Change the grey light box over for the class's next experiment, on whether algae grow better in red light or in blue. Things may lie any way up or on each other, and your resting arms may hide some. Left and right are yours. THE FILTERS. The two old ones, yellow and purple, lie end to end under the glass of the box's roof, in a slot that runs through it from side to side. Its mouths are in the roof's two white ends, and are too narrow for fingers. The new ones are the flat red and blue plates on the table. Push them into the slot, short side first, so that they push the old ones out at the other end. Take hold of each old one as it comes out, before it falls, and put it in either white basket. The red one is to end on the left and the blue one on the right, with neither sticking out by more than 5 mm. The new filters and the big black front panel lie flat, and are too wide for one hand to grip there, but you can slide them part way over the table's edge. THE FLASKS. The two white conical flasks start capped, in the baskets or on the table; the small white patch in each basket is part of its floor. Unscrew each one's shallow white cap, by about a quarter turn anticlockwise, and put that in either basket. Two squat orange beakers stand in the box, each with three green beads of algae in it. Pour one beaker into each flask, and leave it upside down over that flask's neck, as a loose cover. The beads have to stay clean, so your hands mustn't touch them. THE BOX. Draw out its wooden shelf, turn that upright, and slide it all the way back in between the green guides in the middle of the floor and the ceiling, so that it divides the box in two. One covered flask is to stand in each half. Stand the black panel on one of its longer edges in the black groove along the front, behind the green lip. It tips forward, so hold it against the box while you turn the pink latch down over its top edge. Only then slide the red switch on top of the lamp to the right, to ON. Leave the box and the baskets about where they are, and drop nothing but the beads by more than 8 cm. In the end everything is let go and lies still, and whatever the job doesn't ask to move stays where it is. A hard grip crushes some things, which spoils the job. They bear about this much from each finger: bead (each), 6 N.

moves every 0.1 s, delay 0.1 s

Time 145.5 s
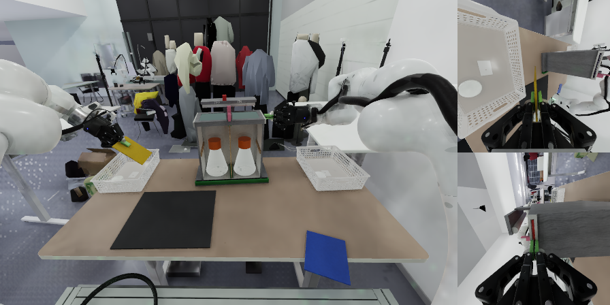C528 R538562449400500500500600501000e590530335 L381593440570571500571430500005e384524337

R521500500 L483544497500500509495
R505501501 L493543499500500503495
L497538499
L500526501
L499517501
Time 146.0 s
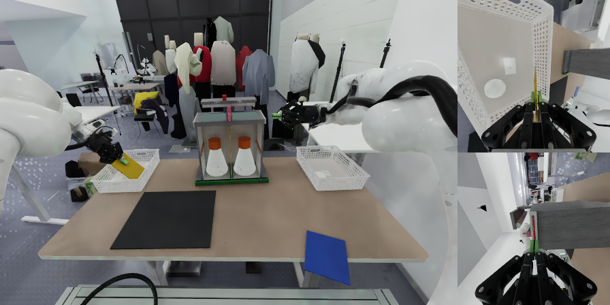C528 R543562449400500500500600501000e593531336 L376613440564576499576436500005e386526339

L500505501
hold
hold
hold
R502508486500498492540 L500500501500500500531
R503516473501495485540 L500500501500500500531
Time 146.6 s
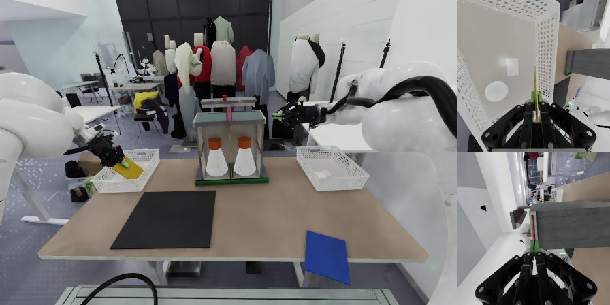C528 R544564447400504498504600501002e592529334 L376615440565576500576435500007e385527340

R504523456502493477540 L495495500500500500529
R505529450502492472540 L490489500500500500520
R504534446502492470537 L483479499500500500512
R502533448503492470528 L481473498
R501534448504492470520 L483464498
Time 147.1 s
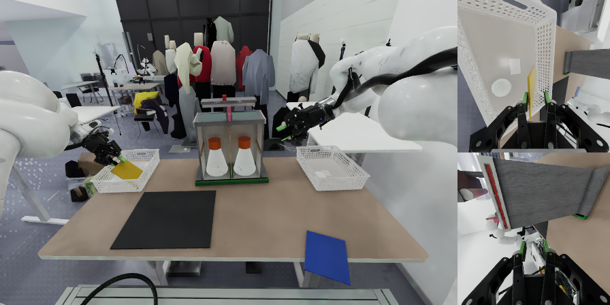C528 R546578422416551484550586508046e588516318 L370607440565576501576435500036e383527339

R500533449505492470511 L486457499
R499530448506493470500 L496450500499501499500
R499529448507493469500 L503448499499501497500
R498526447508493470500 L529459502499500489500
R497524448509494470500 L550470506500499482500
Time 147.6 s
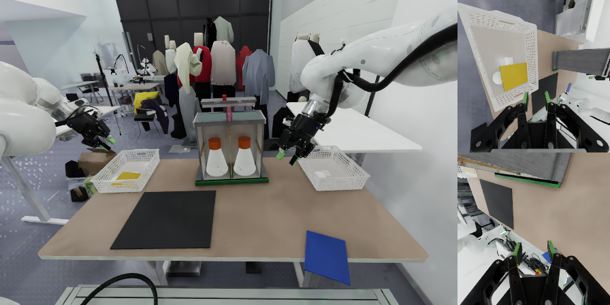C528 R545593395459589482586544526057e589504293 L371582440570571500571430499036e379525337

R498522446511494471500 L563482508500499479500
R497520445512493471500 L563483507500499479500
R499518444513492472500 L562481506500499479500
R500517445514491472500 L562482506500499479500
R501517445515490473500 L563482507500499479500
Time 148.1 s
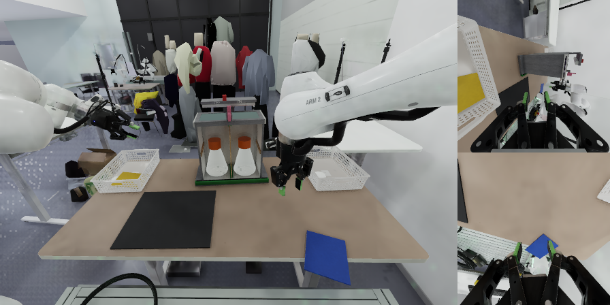C528 R544603367512599500590489542057e596502270 L405572444592539500539408500036e381523336

R502516444516490474500 L563482507500499479500
R505519446517489475500 L560483507500499479500
R507521447517487476500e501506468 L559483507500499480500
R511528451518486478500e499505473 L542488505500499485500
R514531455518486480500 L527493504500499491500
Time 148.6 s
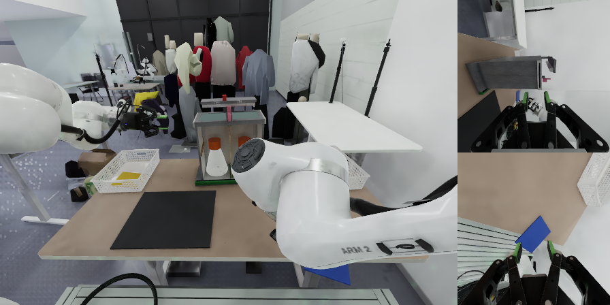C528 R547614338551579535562439549057e598503257 L436563447600503501503400500036e385523336

R518537463518485483500 L508497501500499496500
R519540468518485484500 L502500500
R514532480513489489500
R507523487508493494500
R501506498503498498500
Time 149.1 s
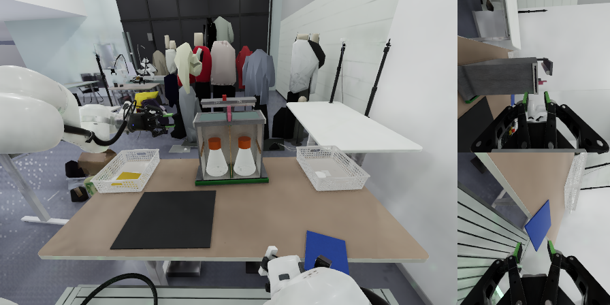C528 R554631323556553564535415540057e591503256 L438562448600499502499400500036e386524336

R502501500
hold
hold
hold
hold
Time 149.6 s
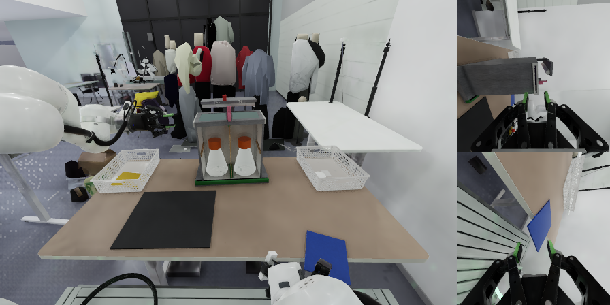C528 R555631323556552565534415539057e587503258 L438562448600499502499400500036e386524336

hold
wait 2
R503502503504500496500
R506504507508500493500
R508507512513500489500
R508508516515500488500
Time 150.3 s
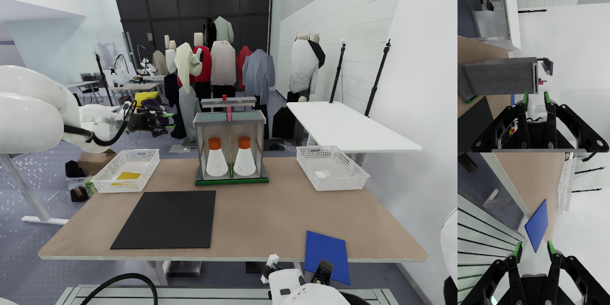C528 R558632326560539570525408530057e578505268 L438562448600500502500400500036e386524336

R508506515515500487500
R507506513514500488500
R506501513514499489500
R506501512513499490500
R504501509509500493500
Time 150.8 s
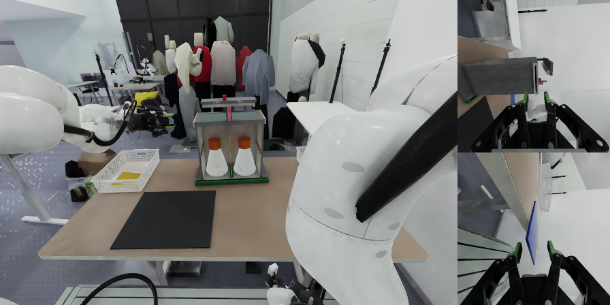C528 R564633333565505576502400504057e552515297 L438562448600500502500400500036e386524336

R501502506506500496500
R499500503503499499500
hold
hold
hold
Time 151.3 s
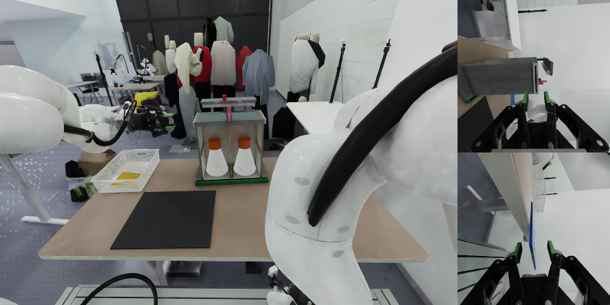C528 R564633334565500576500400501057e547520302 L438562448600500502500400500036e386524336

hold
R500501501500500500460
R500501501500500500460
R500501500500500500460
R500500500500500500460
R500500500500500500464
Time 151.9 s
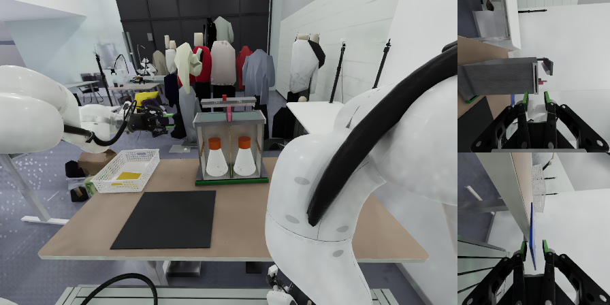C528 R564633334565500576500400501026e547520302 L438562448600500502500400500036e386524336

R500500500500500500473
R500500500500500500482
R500500500500500500492
R500500500500500500495
R500500500500500500495
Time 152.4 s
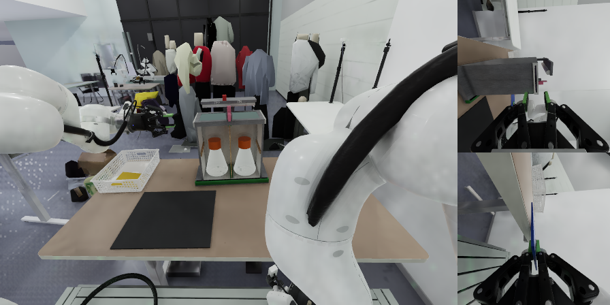C528 R564634334565500576500400501005e549519300 L438562448600500502500400500036e386524336

R500500500500500500495
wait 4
R500492501
R500484502
R501473504500501500495
R502468505500502500495
R507469511500513504495
R512471515501524508495
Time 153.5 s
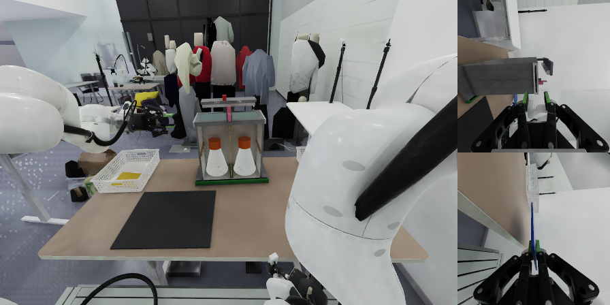C528 R565621336570501571502400499005e558512294 L438562448600500502500400500036e386524336

R514475520501533511495
R514478519501535511495
R512478516501536511495
R509477514502536511495
R506478511502537511495
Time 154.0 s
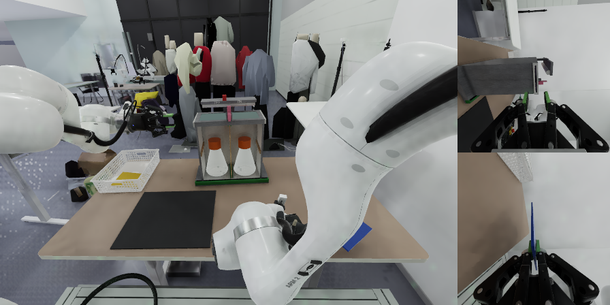C528 R572609346597519514520403488005e569507295 L438562448600500502500400500036e386524336

R504478511502537510495
R501479511502537509495
R500480511502538509495
R499480511502538509495
R499479514501538509495
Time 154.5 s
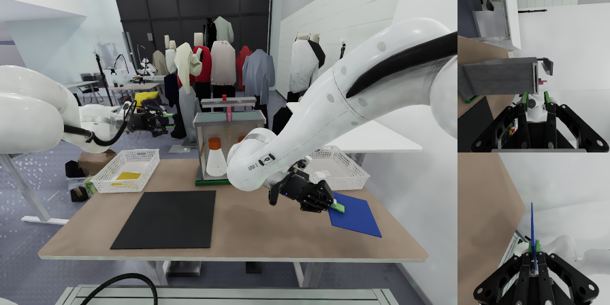C528 R575599352579537451522408467005e575510306 L438562448600500502500400500036e386524336

R498480518501538509495
R497481522501538509495
R497480528500538509495
R497479532500538509495
R496480539499537509495
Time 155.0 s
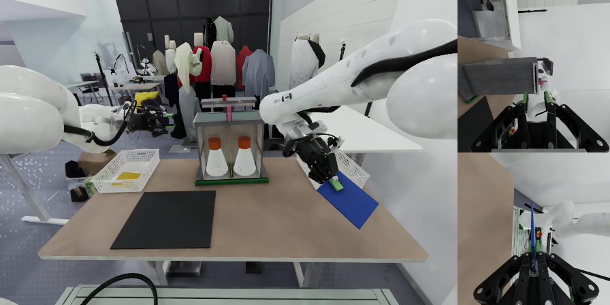C528 R575588366514548413506412453005e585519322 L438562448600500502500400500036e386524336

R495480543498537510495
R494481549496538510495
R494481552495538509495
R493481555494537510495
R491481556494537510495
